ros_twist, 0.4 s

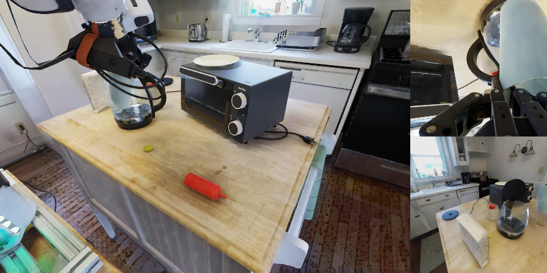R 421 -66 246, 51 43 -74, -32 90 30, 9. Camera 33 -565 399, 69 47 -55, 54 -84 -4

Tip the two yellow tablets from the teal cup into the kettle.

twist: {linear: {x: -0.023, y: 0.062, z: 0.058}, angular: {x: 0.29, y: 0.36, z: -0.56}}
gripper: {position: 0.000}
